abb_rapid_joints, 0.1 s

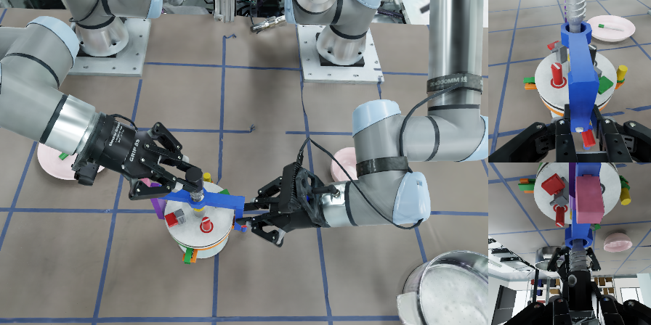R joints 88 -74 101 -127 -35 -261, 605 -45 276, 12 82 -56, -99 13 -1, 28. L joints -88 -122 -91 -73 38 -250, 617 52 151, -13 -79 -60, -99 17 -1, 27. Camera 876 14 801, -50 5 -86, 1 100 5
T_ROB_R: MoveAbsJ [87.8,-73.7,101.0,-126.9,-35.0,-261.3], vmax, fine, tool0;
T_ROB_R: g_MoveTo 27.5;
T_ROB_L: MoveAbsJ [-88.1,-121.9,-90.8,-72.8,38.4,-249.7], vmax, fine, tool0;
T_ROB_L: g_MoveTo 26.5;

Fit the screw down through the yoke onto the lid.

T_ROB_R: MoveAbsJ [87.7,-73.3,101.7,-127.8,-34.9,-261.4], vmax, fine, tool0;
T_ROB_R: g_MoveTo 0.0;
T_ROB_L: g_MoveTo 0.4;
